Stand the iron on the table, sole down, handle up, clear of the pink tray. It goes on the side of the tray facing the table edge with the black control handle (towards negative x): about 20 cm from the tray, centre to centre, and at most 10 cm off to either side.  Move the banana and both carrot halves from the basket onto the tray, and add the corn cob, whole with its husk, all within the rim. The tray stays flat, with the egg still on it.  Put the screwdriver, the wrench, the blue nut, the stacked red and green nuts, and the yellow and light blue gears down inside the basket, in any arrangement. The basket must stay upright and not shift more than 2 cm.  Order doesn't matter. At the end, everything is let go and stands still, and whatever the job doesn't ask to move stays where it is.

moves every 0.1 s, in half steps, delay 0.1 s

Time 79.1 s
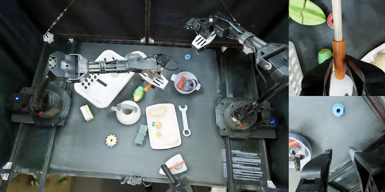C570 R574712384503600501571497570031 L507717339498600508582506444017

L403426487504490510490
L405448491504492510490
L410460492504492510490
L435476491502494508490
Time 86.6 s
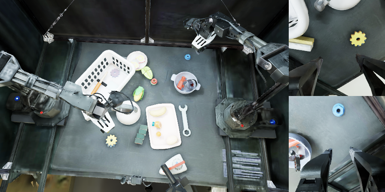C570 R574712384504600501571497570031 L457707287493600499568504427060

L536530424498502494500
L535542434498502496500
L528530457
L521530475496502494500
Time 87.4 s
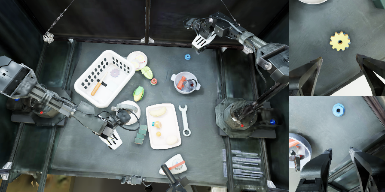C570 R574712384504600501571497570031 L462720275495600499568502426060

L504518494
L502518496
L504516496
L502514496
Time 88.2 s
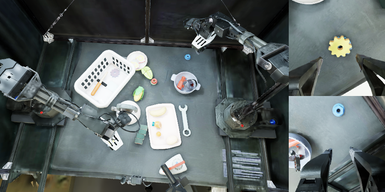C570 R574712384504600501571497570031 L462728275495600499568502426060

L504502496
L502498496
L504496496
L504496496
L502496496
L502496496
L502496496
L502496498
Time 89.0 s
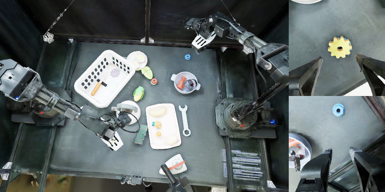C570 R574712384504600501571497570031 L462728274495600498568502426060

hold
L502496500
L504496500
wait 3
L502496500
L502496498
L504496500
hold
L496492494
L493484488
L491490484
L493500484
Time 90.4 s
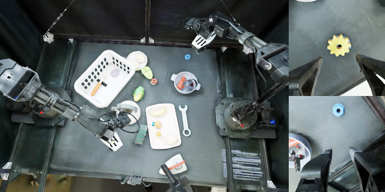C570 R574712384504600501571497570031 L462727274496600498568502426060

L495506484502498498500
L493510488
L496508492
L496508498
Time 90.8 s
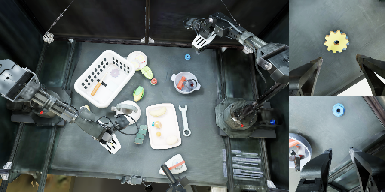C570 R574712384504600501571497570031 L461727271497600498568501427060

L496508502
L496510502
L496508502
L496508502
L494508502
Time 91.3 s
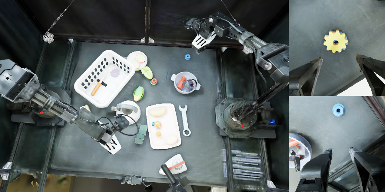C570 R574712384504600501571497570031 L461727271497600498568501427060

L494508502
L498506500
L498504502
hold
hold
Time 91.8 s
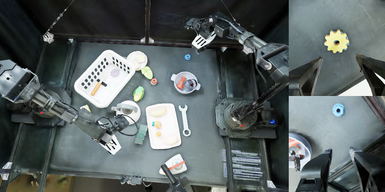C570 R574712384504600501571497570031 L461728271496600499568502427060

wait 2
L500504502
L500506502
L500512502
L502514504
L500512504
L502512502
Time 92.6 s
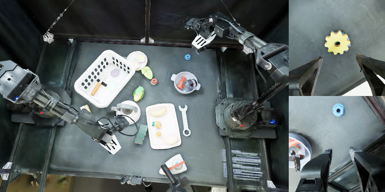C570 R574712384504600501571497570031 L460730271496600499568502427060

L502516502
L500512502
L502512504
L502514502
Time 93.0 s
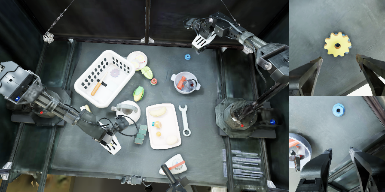C570 R574712384504600501571497570031 L460732271496600499568502427060

L502512504
L500512502
L502512502
L502508502
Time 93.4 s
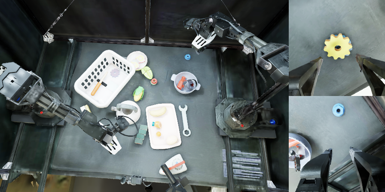C570 R574712384504600501571497570031 L460734271496600499568502427060

hold
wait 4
L500504502
L500510502
L500512502
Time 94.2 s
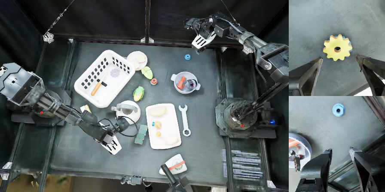C570 R574712384504600501571497570031 L460735271497600499568501427060

L500512502
L500512502
L502512500
L500512502
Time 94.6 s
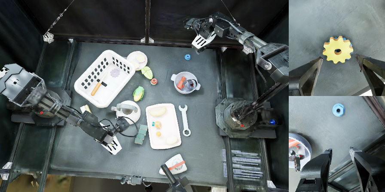C570 R574712384504600501571497570031 L460737271497600499568501427060

L500512502
L500512502
L500514502
L500514502
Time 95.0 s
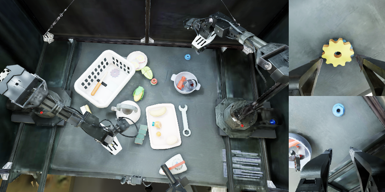C570 R574712384504600501571497570031 L461739271497600499568501427060

L500514500
L500516502
L500500500
L500500500
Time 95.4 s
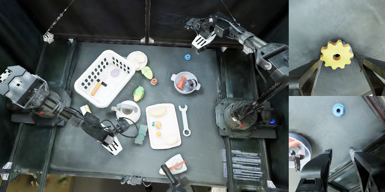C570 R574712384504600501571497570031 L461740271497600498568501427060

L500498502
L500496500
L500496500
L502496500
L502496500500500498460
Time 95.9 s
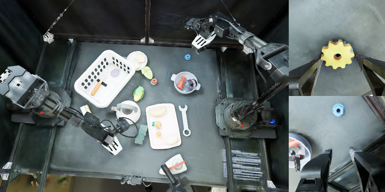C570 R574712384504600501571497570031 L461740271497600499568501427060

L504496500500500498460
L502496498500500498460
L502496498498500498460
L502496500498500500460
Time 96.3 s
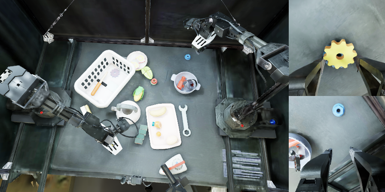C570 R574712384504600501571497570031 L461740271497600499568502427049

L502496498
hold
hold
L504496500
hold
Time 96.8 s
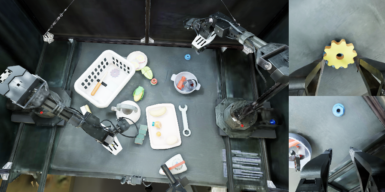C570 R574712384504600501571497570031 L461740271497600499568501427049

L504496500
hold
L502498500
L502498498
L502498500
L500498500
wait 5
L500486502
L498474504
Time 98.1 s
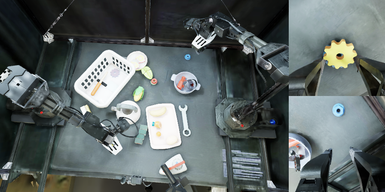C570 R574712384504600501571497570031 L461740271496600498568501427049

L496446508
L497424512500498498490
L497404526
L500394538500496498490
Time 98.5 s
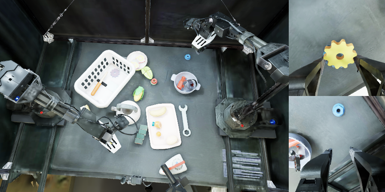C570 R574712384504600501571497570031 L460730273497600498568501427049

L497394558502494500490
L495396568502492502490
L488414585502492502490
L485428597500494500490
